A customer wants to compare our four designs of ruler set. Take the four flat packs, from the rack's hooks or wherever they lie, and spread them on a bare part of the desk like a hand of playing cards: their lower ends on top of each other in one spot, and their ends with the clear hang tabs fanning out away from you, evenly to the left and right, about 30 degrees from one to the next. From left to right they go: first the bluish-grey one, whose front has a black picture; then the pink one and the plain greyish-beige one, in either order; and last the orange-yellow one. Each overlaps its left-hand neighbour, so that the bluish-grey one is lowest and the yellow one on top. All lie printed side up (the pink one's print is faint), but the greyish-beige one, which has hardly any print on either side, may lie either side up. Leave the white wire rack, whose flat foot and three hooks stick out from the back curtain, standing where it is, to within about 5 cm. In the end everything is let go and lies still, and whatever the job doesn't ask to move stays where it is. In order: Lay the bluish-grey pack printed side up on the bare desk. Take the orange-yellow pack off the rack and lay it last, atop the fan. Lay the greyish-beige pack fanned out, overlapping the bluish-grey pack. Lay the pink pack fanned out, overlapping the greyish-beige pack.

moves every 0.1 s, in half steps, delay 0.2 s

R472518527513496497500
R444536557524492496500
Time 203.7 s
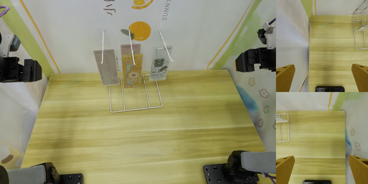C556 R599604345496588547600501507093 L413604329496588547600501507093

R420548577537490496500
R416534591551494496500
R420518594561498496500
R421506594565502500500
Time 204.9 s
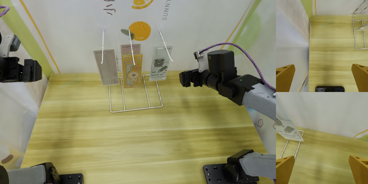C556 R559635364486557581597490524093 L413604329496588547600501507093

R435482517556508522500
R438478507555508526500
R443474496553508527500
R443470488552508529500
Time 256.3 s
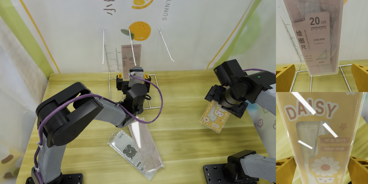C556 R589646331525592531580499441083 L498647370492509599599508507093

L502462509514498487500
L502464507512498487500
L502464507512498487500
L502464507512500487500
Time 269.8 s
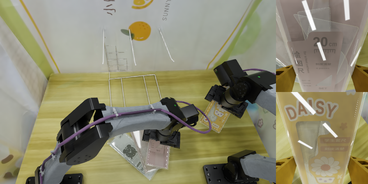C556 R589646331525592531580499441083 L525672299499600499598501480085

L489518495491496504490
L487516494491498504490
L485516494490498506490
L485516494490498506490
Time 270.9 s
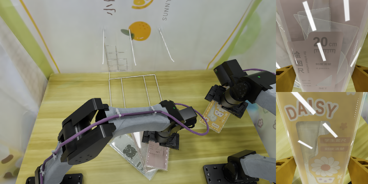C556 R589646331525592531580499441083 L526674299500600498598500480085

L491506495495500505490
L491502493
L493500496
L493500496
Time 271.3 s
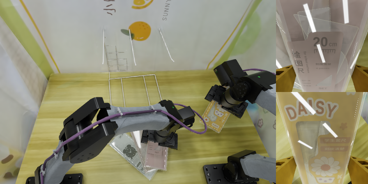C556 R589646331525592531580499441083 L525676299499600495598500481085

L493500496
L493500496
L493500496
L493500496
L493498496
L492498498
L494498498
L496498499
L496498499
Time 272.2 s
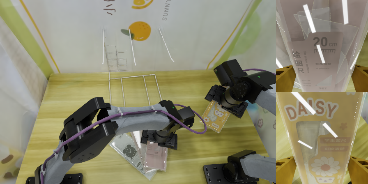C556 R589646331525592531580499441083 L525676299498600495598501481085

L496498499499500502514
L496498499499500502508
L496498499499500502507
L496498499
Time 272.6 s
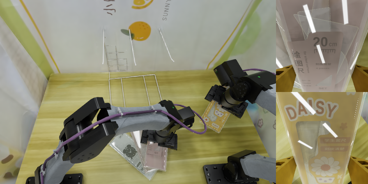C556 R589646331525592531580499441083 L525676299498600495598501481089

L496498499
hold
L502484501502500499500
L507470504504500495500
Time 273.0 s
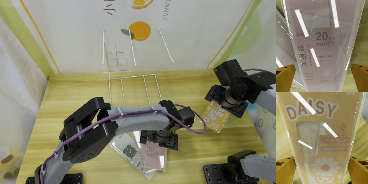C556 R589646331525592531580499441083 L524676298498600494598501481092

L507446504504500493500
L509422507505500491500
R458518480491500510490 L497394512505500491500
R414534457482500518490 L481372515505500489500
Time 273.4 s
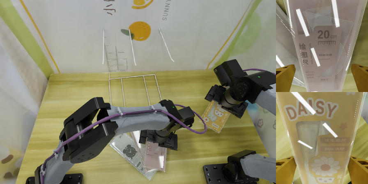C556 R589646331525592531580499441083 L524675298496600494598502481092

R382548433472502525490 L432374529507502490500
R373558419465510528490 L391384540507504490500
R377556405463518527490 L357406543508506492500
R379550399462522525490 L345428540508506492500
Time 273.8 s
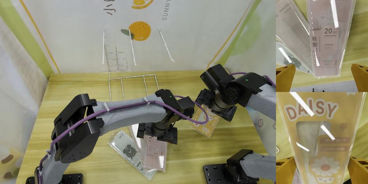C556 R575649327516595528584501446083 L519662301499600495599500483092

R383544392461524522490 L348442530513508491500
R386540389461524520490 L352446525515510490500
R386530387463526521490 L352448523522510488500
R382524388465526521490 L352452523527508487500
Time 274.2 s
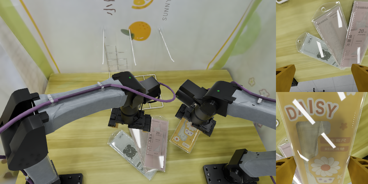C556 R555656312506599513583502444083 L493652307501600495599498486092

R404534413470526517490 L348460515532506488500
R427548436475524514490 L351466514536506491500
R458560465483520510490 L350472508543504495500
R479568479488514505490 L351476504548504499500
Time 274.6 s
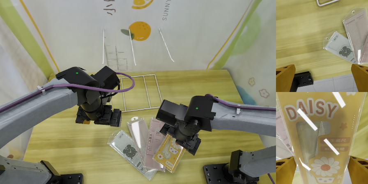C556 R539662296499600499579500439083 L464646309508600505599492490092

R492568483489508501490 L401484503539508501500
R494558486489506501490 L455486512528512504500
R494540486491504502490 L495492517517516505500
R496526486491504502490 L501496517513510504500
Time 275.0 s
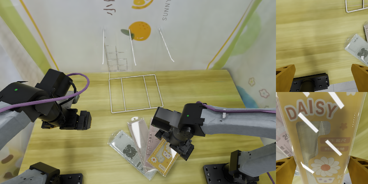C556 R537669295497600497576500436083 L446643307510598519599492494092

R498520485490502499490 L501494517514506502500
R502518484490502497490 L501494517514506502500
R505518483488502497490 L501494517514504502500
R505518481488502497490 L501494517514504502500
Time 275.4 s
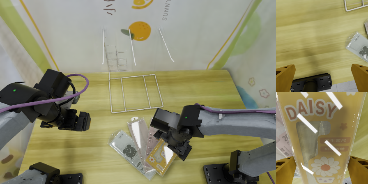C556 R535671296495600498576503435083 L445643307509598519599493490092

R507518481489502495490 L501494517514504502500
R507516481489502495490 L501494517514504502500
R507518481489502495490 L501494517514504502500
R507516481489502495490 L501494517514504502500
R507516481489502495490 L501494517514504502500
R507516481489502495490 L501494517515502500500
R507516481489502495490 L502492515513502499500
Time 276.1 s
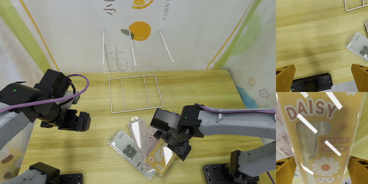C556 R535671296495600498576503435083 L445643307509598519599493489092

R507516481489502495490 L501492511509500498500
R509514484491502495490 L502494509506500500500
R508510488494500498490 L502494509
R506506493 L502494509
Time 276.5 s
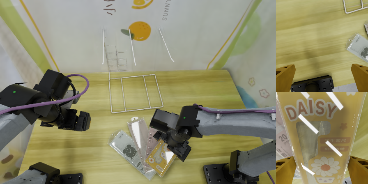C556 R535672294496600495576500434083 L445643308508597522599494488092

R503504497 L502494507
L502494507
L502494507
L502494507
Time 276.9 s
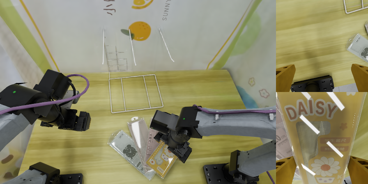C556 R536673294496600494575499434083 L445643308508597522599495488092

L502494507
L502494507
L503496505
L501496504
L501498502
hold
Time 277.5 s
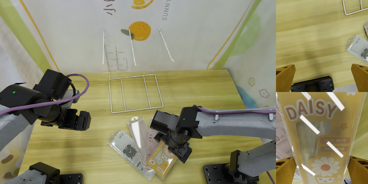C556 R536673294496600493575498434083 L445643309508597524599494488092

hold
R500498500500500500514
R500498500500500500512
R500498500500500500510
hold
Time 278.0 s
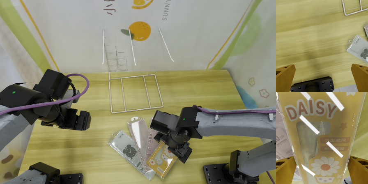C556 R536673294496600493575498434088 L445643309508597524599494488092

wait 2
R497488503501500502500
R494478507503498505500
R493456509503498505500
R493434510502498507500
R504402507503498505500
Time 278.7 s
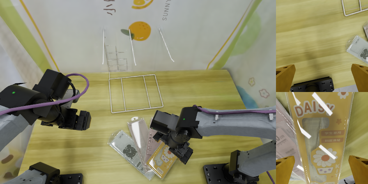C556 R536673294496600493575499434093 L445643309509597524599494488092

R518384501
R564380481
R602382464496500491500
R637394447494502486500
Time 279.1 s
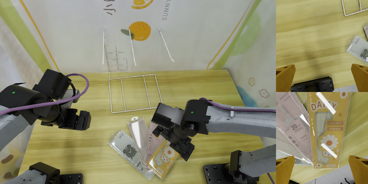C556 R534660294490599496576505435093 L445643309509597524599494488092

R649400442492502483500
R614434457494502484500
R574464475494502486500
R539486488496500486500
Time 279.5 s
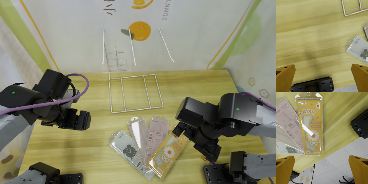C556 R552642287490599496576504435093 L445643309509597524599494488092

R519492497496500491500
R513490499
R508490500
R508490502
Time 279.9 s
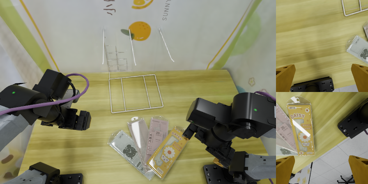C556 R556642285495600494576500435093 L445643309509597524599494488092

R506490502
R506490502
R506490502
R506490502
R506490502
R506492502
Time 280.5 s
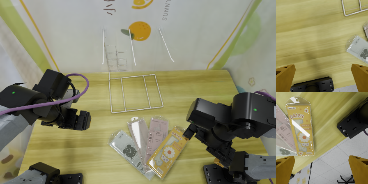C556 R556641285495600494576499435093 L445643309509597524599494488092

R506496502
R504498501
hold
hold
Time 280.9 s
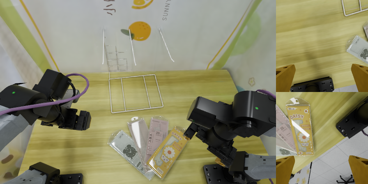C556 R557640285496600493576498435093 L445643309509597524599494488092

hold
hold
hold
hold
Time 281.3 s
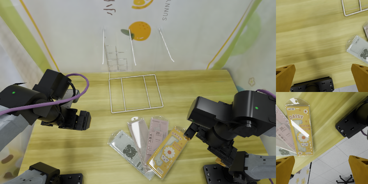C556 R557640285497600493576498435093 L445643309509597524599494488092

hold
hold
hold
hold
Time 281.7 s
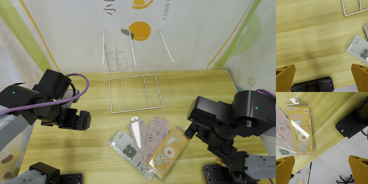C556 R557640285496600493576498435093 L445643309509597524599494488092

hold
hold
hold
hold
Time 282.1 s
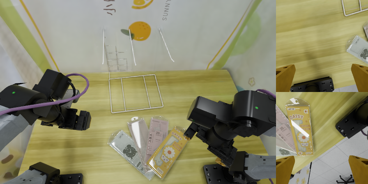C556 R557640285496600493576498435093 L445643309509597524599494488092

done
